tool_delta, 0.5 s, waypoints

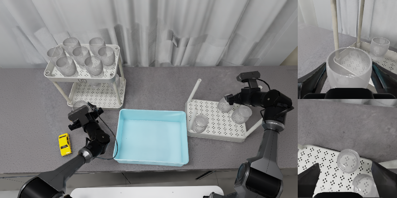R 392 667 419, -5 81 59, 99 -3 13, 88. L -316 727 393, -55 24 80, 82 -2 57, 70. Camera 852, 0 85 52, 100 0 0

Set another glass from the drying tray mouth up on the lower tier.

R494496503502497501501 L500500501501501502490
